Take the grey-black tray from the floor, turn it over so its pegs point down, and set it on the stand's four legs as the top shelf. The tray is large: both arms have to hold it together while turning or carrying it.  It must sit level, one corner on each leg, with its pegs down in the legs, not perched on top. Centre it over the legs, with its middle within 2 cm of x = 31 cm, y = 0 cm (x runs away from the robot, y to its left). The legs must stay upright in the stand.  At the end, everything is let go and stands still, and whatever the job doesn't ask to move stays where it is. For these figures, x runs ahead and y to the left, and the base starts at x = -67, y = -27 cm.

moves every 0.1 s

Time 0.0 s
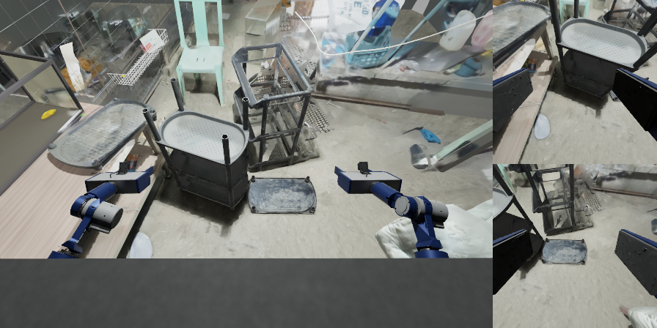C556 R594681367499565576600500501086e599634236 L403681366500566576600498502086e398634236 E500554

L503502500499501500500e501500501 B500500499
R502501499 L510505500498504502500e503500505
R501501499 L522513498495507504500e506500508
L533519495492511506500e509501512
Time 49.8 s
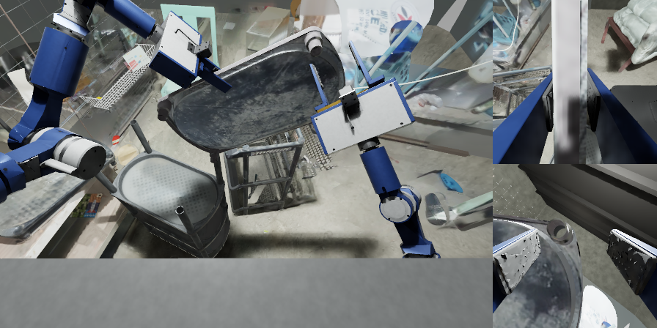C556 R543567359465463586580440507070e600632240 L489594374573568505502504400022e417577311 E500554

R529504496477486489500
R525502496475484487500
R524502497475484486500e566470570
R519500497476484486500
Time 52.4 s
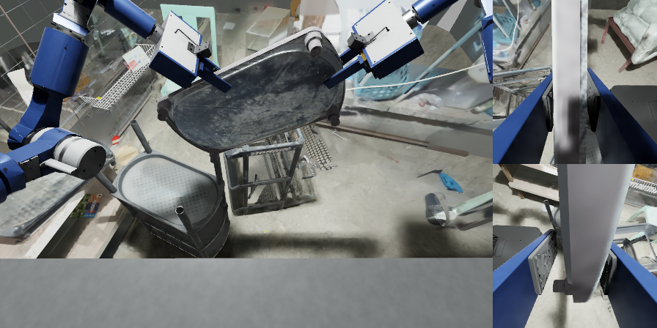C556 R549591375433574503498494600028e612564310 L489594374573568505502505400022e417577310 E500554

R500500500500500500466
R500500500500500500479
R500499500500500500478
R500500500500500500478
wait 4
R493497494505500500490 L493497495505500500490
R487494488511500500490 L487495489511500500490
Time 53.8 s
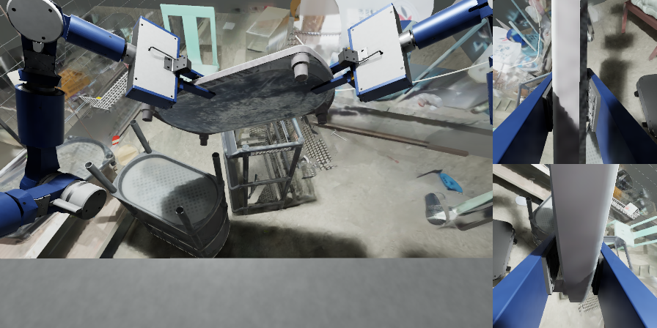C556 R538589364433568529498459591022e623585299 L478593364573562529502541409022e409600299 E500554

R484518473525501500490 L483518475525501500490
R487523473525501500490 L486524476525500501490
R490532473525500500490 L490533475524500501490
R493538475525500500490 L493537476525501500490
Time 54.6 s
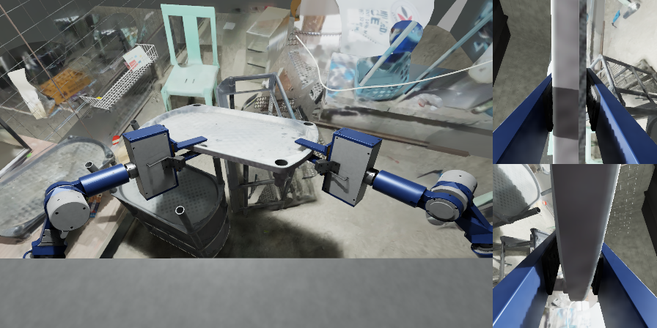C556 R533622344434527570499407536022e638616247 L473623346573524563501593464022e396633237 E500554

R508555482519500500490 L508555482519500500490
R509555484517500500490 L509553484518501500490
R510548489515501500490 L509547487515501501490
R509541491513500501490 L508541490513500500490e437477552
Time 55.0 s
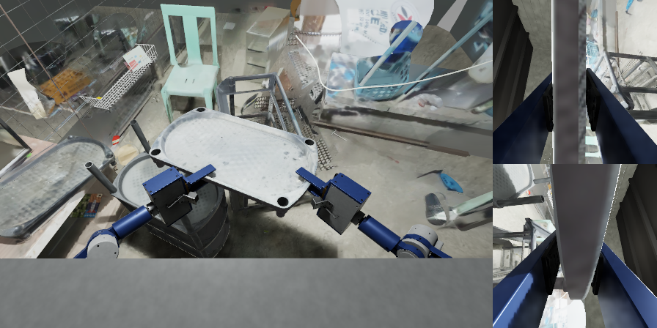C556 R538644338434509575499401511022e644612240 L477645340574507567501599489022e378629231 E500554

R507532494512500500490 L507531493512500500490
R506526495509500500490 L504527495509500501490
R503513498505500500490 L502512499505500501490
L501502500
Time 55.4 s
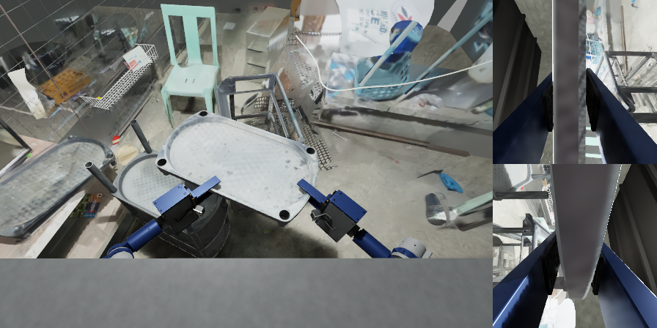C556 R540654336434502575500400502022e641615241 L479654338574501567500600498022e369625245 E500554

R500498501
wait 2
B502504501
B504509501
B505513501
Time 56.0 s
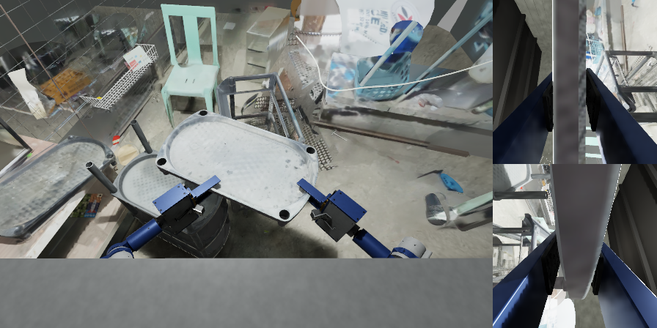C556 R539653336434501575500400502022e640615241 L479654338574501567500600498022e369625245 E500554

B506517501
B507518501
B507518501
B507518501
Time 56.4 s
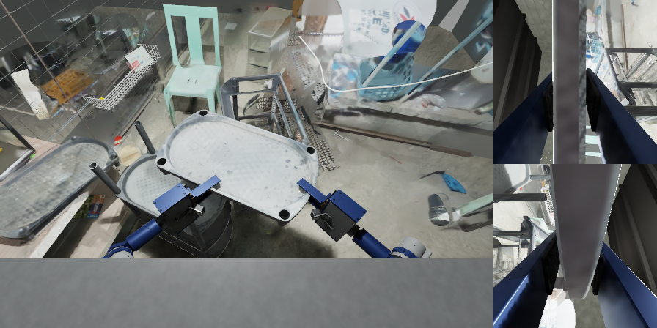C556 R539653336434501575500400502022e641615241 L479653338574501567500600498022e369625245 E500554

B507518501
B507517501
B507517501
B507517501
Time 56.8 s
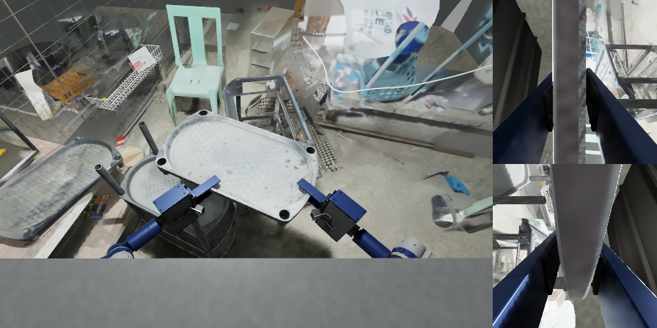C556 R539653336434501575500400502022e640615241 L479653338574501567500600498022e369625245 E500554

B506518501
B506518501
B506518501
B507518501
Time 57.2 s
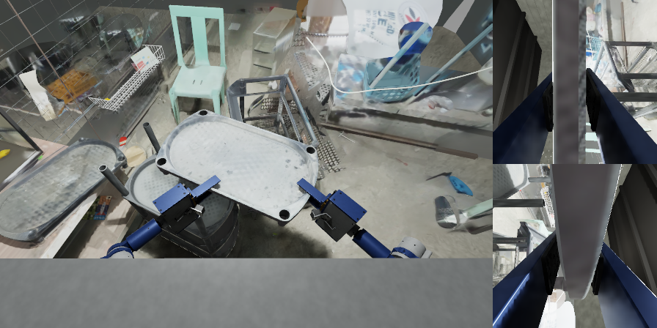C556 R539653336434501575500400502022e641615241 L479653338574501567500600498022e369625245 E500554

B507517501
B507517502
B507517502
B507518502
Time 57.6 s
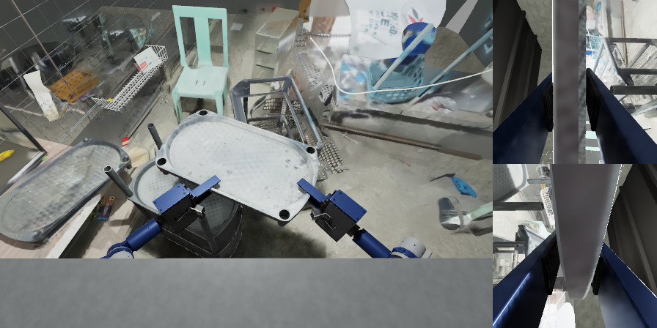C556 R539653336434501575500400502022e641615241 L479653338574501567500600498022e369625245 E500554

B507518501
B507518501
B507518501
B507517501
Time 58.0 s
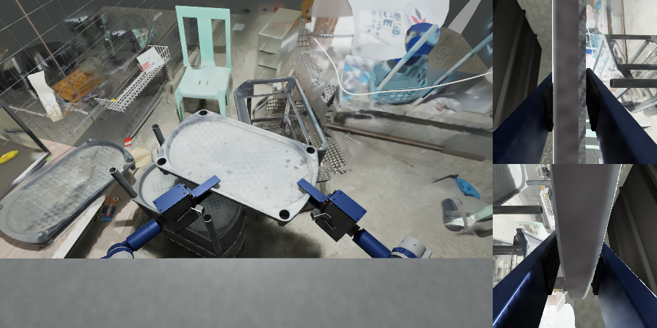C556 R539653336434501575500400502022e641615241 L479653338574501567500600498022e369625245 E500554

B507517501
B506517501
B506518501
B506518502
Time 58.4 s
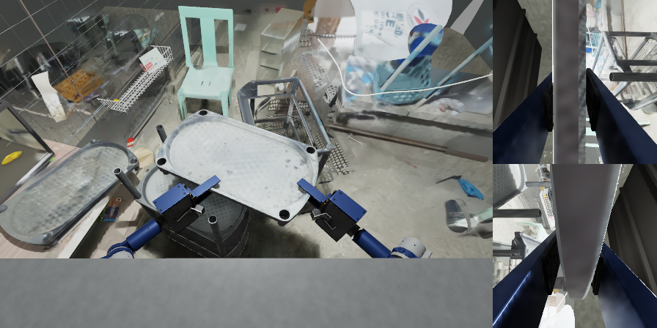C556 R539653336434501575500400502022e641615241 L479653338574501567500600498022e369625245 E500554

B505513501
B504508501
B503504501
hold
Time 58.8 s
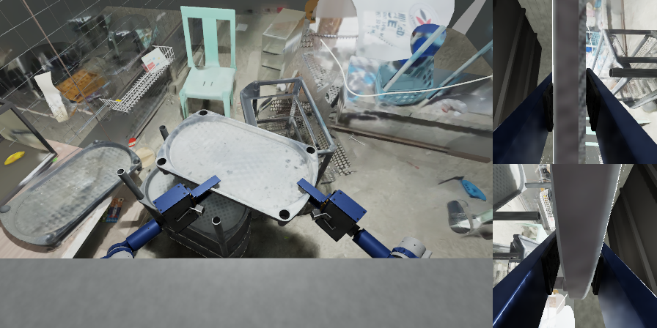C556 R539653336434501575500400501022e640615241 L479653338574501567500600498022e369624245 E500554

hold
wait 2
R492500501 L492500501
R484500503 L484500503
R475500505 L475500506501501500490
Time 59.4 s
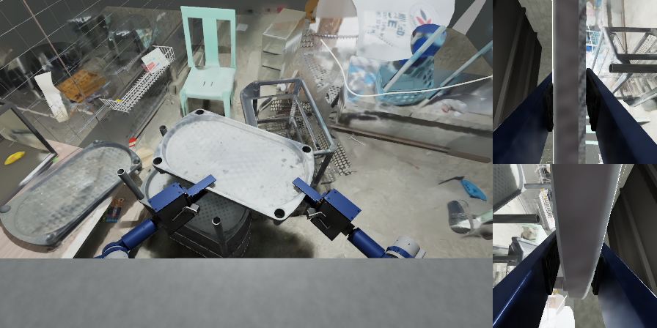C556 R535653337434501576499400501022e637617242 L474653340574501567501600499022e365622246 E500554

R468501506 L468501508
R462504507500500501490 L462504509e482487501
R458506508 L459506509e484488498
R457508508501501501490 L459509508
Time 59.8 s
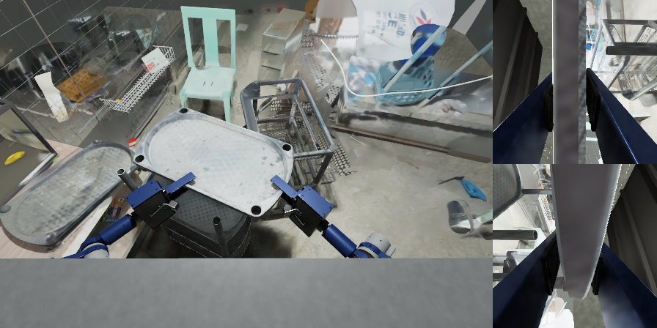C556 R518656340435501576500400500022e623625244 L458656343574500567500600499022e357616249 E500554

R458510508 L459511509501500500490
R460512507 L461512509
R462514507 L463515509e498498501
R467513507 L468514508501501500490e503503498
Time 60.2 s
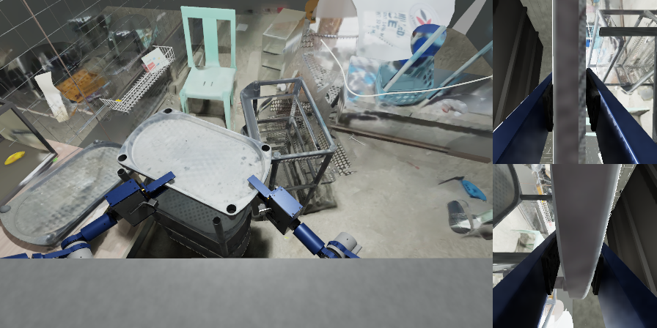C556 R503661344435500576500400499022e607630247 L443661346575499567500600501022e354612252 E500554

R471512505 L473513506
R476511504 L479512505
R480510504500500502490 L482509505
R483509503 L484508504
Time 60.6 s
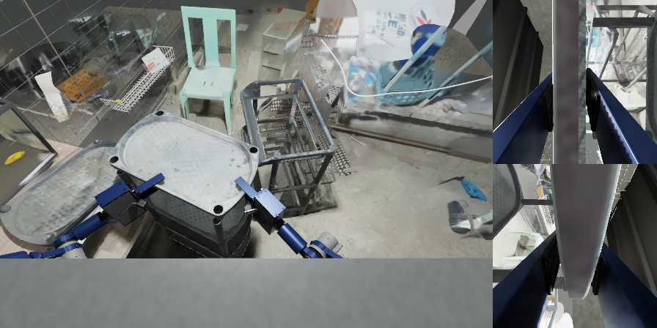C556 R492667346435499576500400498022e595630252 L432667349575499566500600501022e355613254 E500554

R486508502 L487508503e506506498
R492504501 L493504502e505505496
R497501500
hold
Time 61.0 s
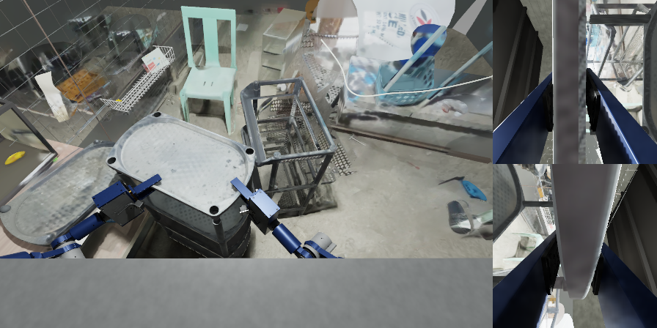C556 R490669346435499576500400498022e591630253 L429669349575499566500600501022e357614254 E500554

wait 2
R500500500
R500502500 L500501500499500501490
R500503499 L500502500
R499503500 L500503500
R499503500 L500503500
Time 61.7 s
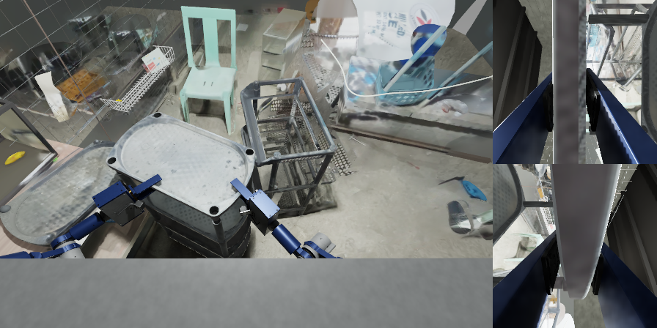C556 R490670346435499576501400499022e590630254 L429669349575500566499600501022e357614254 E500554

R500503500 L500503500
R500504500 L501503500e506505497
R500503500 L501503500e505505497
R500503500 L500503500
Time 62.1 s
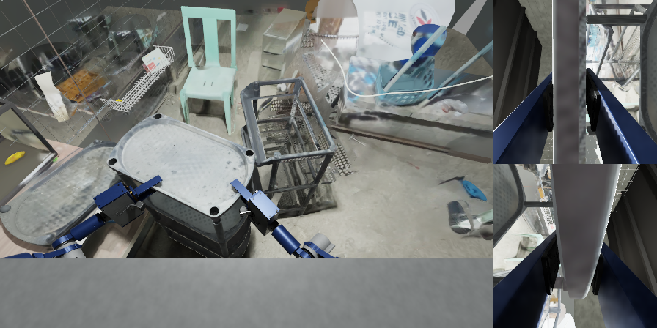C556 R490671346435499576501400499022e589630254 L429671349575500566499600501022e358616253 E500554

R500503500 L500504500
R500503500 L500503500
R500503499 L500503500
R500504499 L500504500
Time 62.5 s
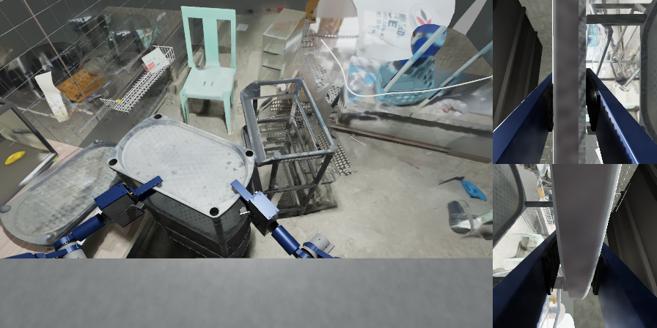C556 R490672346435498576500400498022e588630255 L429672349575499566500600502022e359616254 E500554

R500503500 L501503500
R500503500 L501503500
R500505500 L500504500
R500504500 L500503500
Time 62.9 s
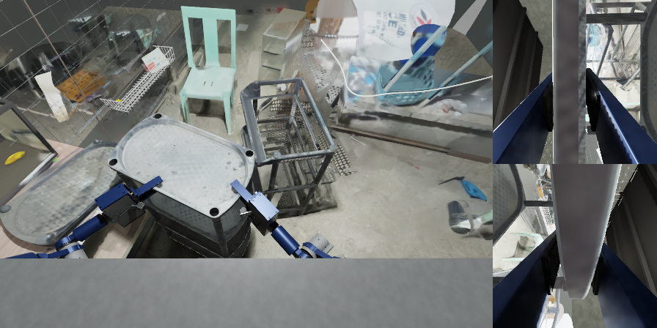C556 R490672346436497576500400497022e587629256 L429672350575499566500600502022e360617254 E500554

R500504500 L500504500
R500505499 L500505500
R500500500500500500490 L500500500500500500490
R500500500 L500500500
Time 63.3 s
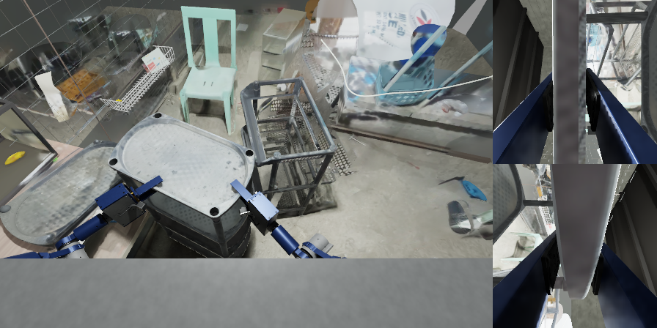C556 R490673347436497576500400496022e586629256 L429672350575498566500600503022e361617255 E500554

R500503499 L500502500
R500502500
hold
hold
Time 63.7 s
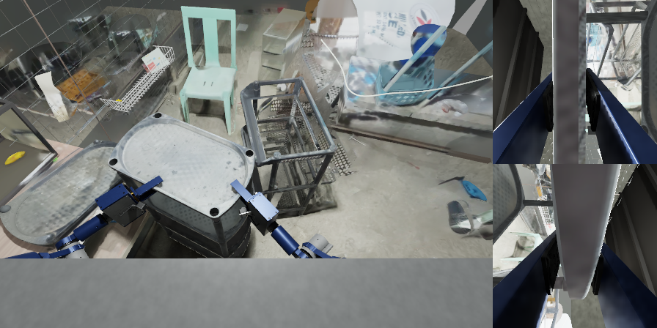C556 R490673347436497576500400496022e586629256 L429672350575498566499600504022e361617255 E500554

R500498499 L500499500
R500495499 L500495500
R501495499 L500494499
R501495499 L501494498
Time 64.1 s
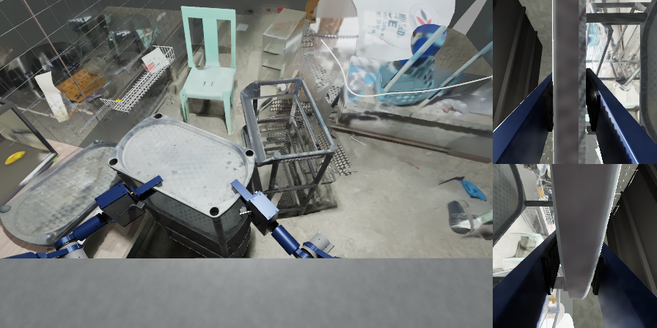C556 R490672346436498576500400498022e588630255 L429672350575500566499600501022e360616254 E500554

R501494499499500499490 L501494498499500500490
R501494498498500499490 L501494498
R501497499 L501496499
hold
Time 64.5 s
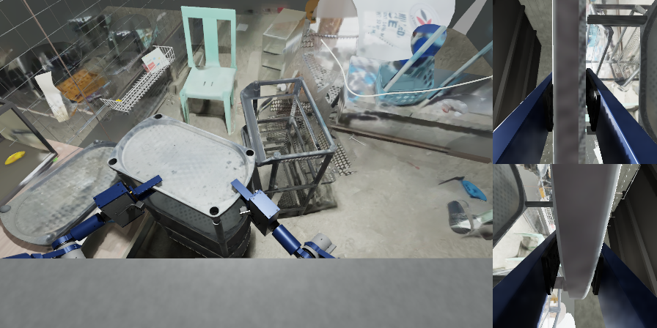C556 R490670346436500576500400500022e590630253 L430670349575500566500600499022e358615253 E500554

hold
hold
R500502500 L500501499
R500503500 L500503500
R500502500
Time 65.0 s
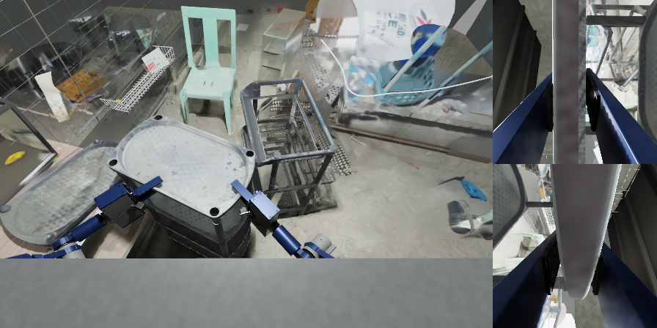C556 R490671346435500576500400500022e590630253 L430671349575500566500600499022e358616253 E500554

R500502500 L500501500
R500503500 L500503500
R500502500
R500502500 L500501500
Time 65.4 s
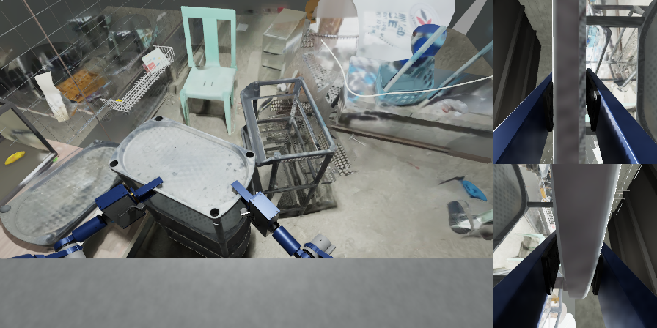C556 R490672345435500576500400500022e589630254 L430672349575500566500600499022e359616253 E500554

R500503500 L500503500
R500502500
R500502500 L500501500
R500504500 L500502501
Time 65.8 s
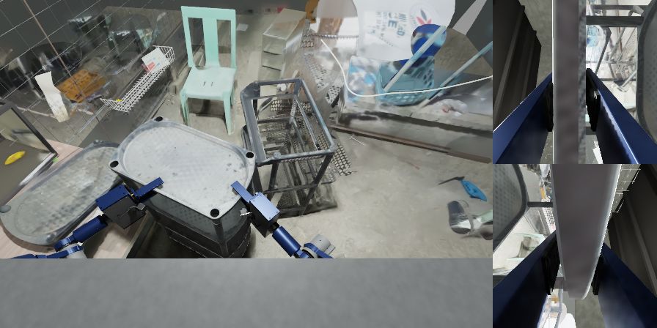C556 R490673346435500576500400500022e589630254 L430673349575500566500600500022e360617254 E500554

R500503500
R500502500 L500502500
R500503500 L500503500
hold
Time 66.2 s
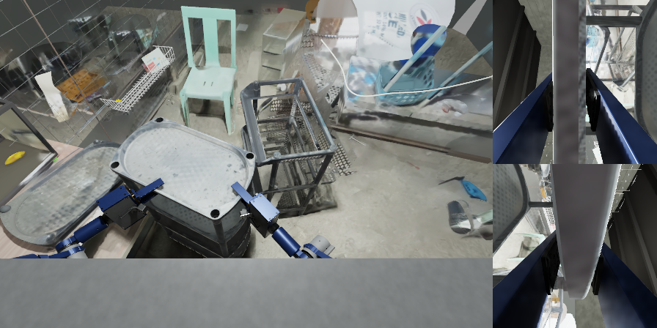C556 R490675345435500576500400500022e588630255 L430675349575500566500600500022e361617254 E500554

R500502501 L500501500
R500503500 L499503501
R499502500
R500502500 L500502500
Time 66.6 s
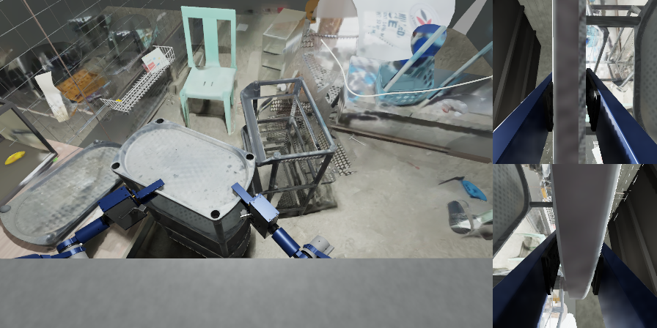C556 R490676346435500576500400500022e587630255 L430676349575500566500600500022e362618255 E500554

R500503500 L500502500
R500502500
R500502500 L500502500
R500504500 L500503500
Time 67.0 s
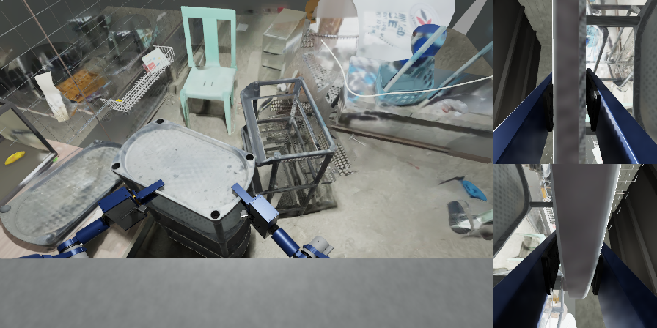C556 R490676346435500576500400500022e586629256 L430676349575500566500600500022e363618255 E500554

R500502500
R500500501
hold
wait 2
R500500500500500500540 L500500500499500500540
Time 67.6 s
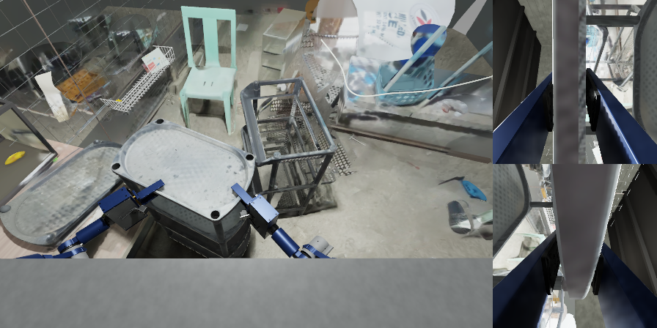C556 R490677346435500576500400499029e585629256 L430677349575500566500600500030e363619255 E500554

R500500500500500500540 L500500500499500500540
R500500500500500500533 L500500500500500500533
R500500500500500500509 L500500500500500500509
hold
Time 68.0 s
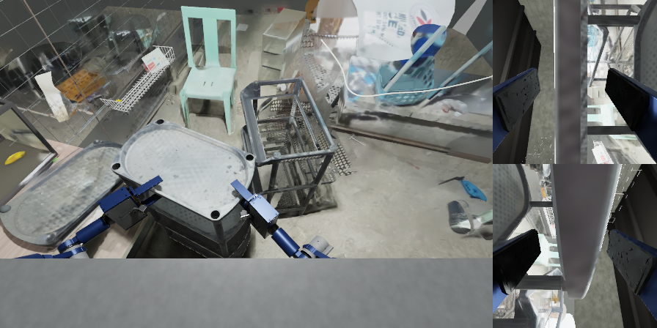C556 R490677346435500576499400499069e586629256 L430677349575500566500600500070e363618255 E500554

hold
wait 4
R506500492 L493500494
R512500485 L486500488
R518502480 L480501483
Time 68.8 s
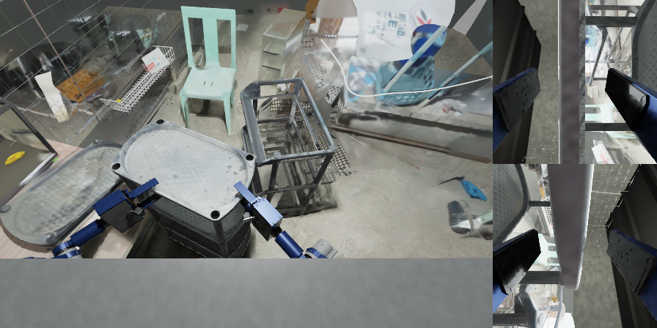C556 R493676342436498576500400498069e590630252 L426677346575500566500600500070e361617253 E500554

R520502477 L477501480
R520502476 L477501479
R520502476 L477500479
R518501479 L480500482
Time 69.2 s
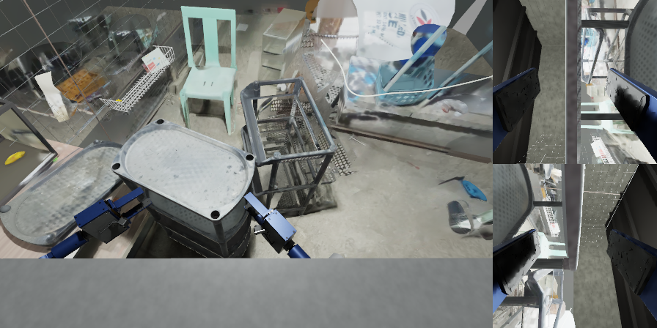C556 R502676332436499576500400498069e599632244 L416676337575500566500600500070e356615249 E500554

R516501481 L482501485
R509501490 L490501492
R502501497 L498500498
hold
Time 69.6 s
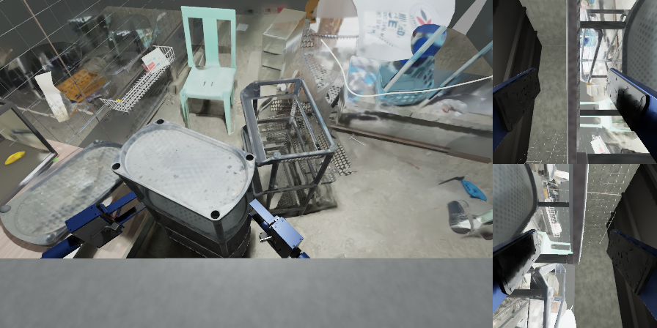C556 R505677328435500576499400499069e603631240 L412676334575500566500600500070e354614247 E500554

hold
hold
hold
hold
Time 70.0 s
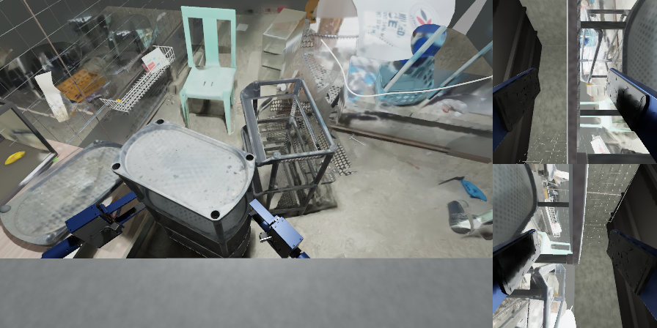C556 R505677328435500576499400499069e603631240 L413676334575500566500600500070e354614247 E500554

hold
hold
hold
hold
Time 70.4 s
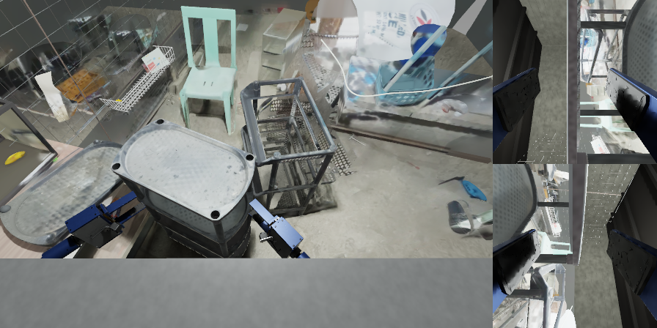C556 R505677328435500576499400499069e603631240 L412676334575500566500600500070e354614247 E500554

hold
hold
hold
hold
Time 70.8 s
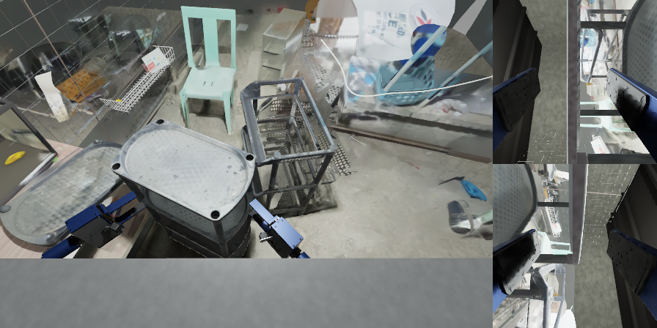C556 R505677328435500576499400499069e603631240 L412676334575500566500600500070e354614247 E500554

done
